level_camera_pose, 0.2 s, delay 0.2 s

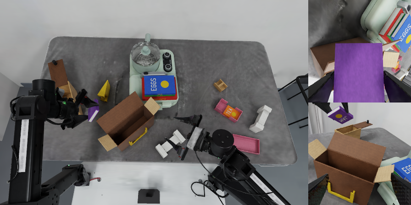R 91 660 172, -84 29 46, 44 -12 89, 80. L -215 670 243, 53 80 28, 58 -58 57, 60. Camera 941, 4 92 39, 100 -4 0
R523665293416529546544488589080 L446667311553580528558442557060

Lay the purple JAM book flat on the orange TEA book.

R523664294416528548546488588080 L478665310576564495542456579018
